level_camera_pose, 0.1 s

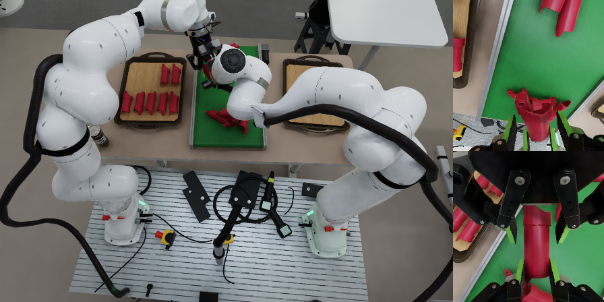R -26 893 714, -16 87 47, 88 -10 47, 36. L -52 880 758, 22 94 -28, 88 -6 47, 57. Camera 1085, 1 91 42, 100 -1 0
R493723429484587547588490547036 L487720440522594472588494547057

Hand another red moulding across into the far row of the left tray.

R493723429484587547588490547000 L487721439522594473588493547017
